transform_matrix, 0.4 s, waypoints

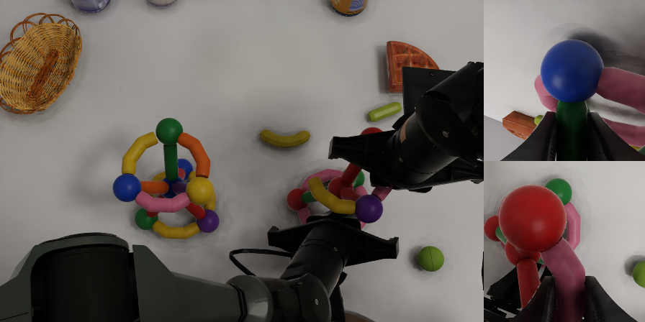R 226 -160 161, 8 6 -100, -12 -99 -7, 16. L 204 -127 47, 62 -39 -68, 17 91 -37, 17. Camera -2 4 805, 36 1 -93, 2 -100 -1
right matrix: 0.989 -0.124 0.076 0.226 -0.128 -0.990 0.057 -0.160 0.068 -0.066 -0.996 0.161; gripper: 0.016
left matrix: -0.764 0.170 0.622 0.204 -0.113 0.915 -0.388 -0.127 -0.635 -0.367 -0.680 0.047; gripper: 0.017

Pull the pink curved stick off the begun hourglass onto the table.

right matrix: 0.990 -0.122 0.077 0.226 -0.126 -0.990 0.058 -0.160 0.069 -0.067 -0.995 0.161; gripper: 0.004
left matrix: -0.764 0.169 0.623 0.204 -0.114 0.915 -0.388 -0.127 -0.635 -0.368 -0.679 0.047; gripper: 0.004
